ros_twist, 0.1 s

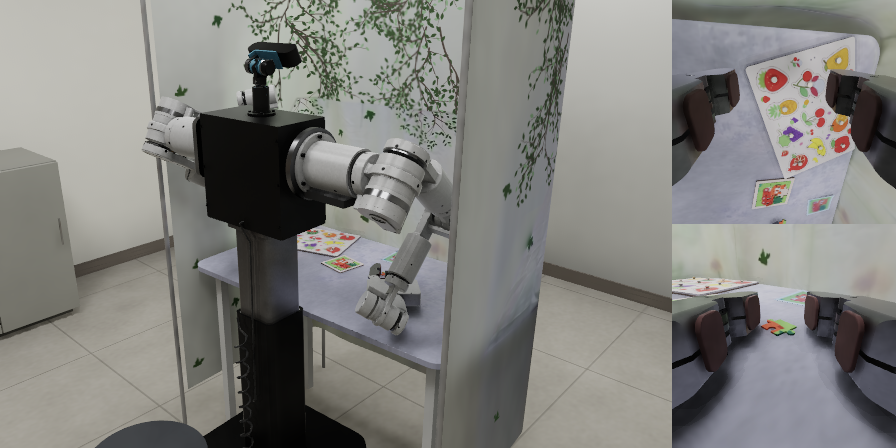R 478 -72 24, 78 62 -10, 62 -78 -3, 58. L 442 434 117, 26 0 -97, 96 -3 26, 102. Camera -1083 -1141 869, 72 60 -34, 64 -77 0

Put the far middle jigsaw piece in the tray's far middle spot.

right_twist: {linear: {x: 0.001, y: -0.001, z: -0.005}, angular: {x: 0.00, y: 0.00, z: 0.00}}
right_gripper: {position: 0.058}
left_twist: {linear: {x: 0.000, y: 0.000, z: 0.000}, angular: {x: 0.00, y: 0.00, z: 0.00}}
left_gripper: {position: 0.102}
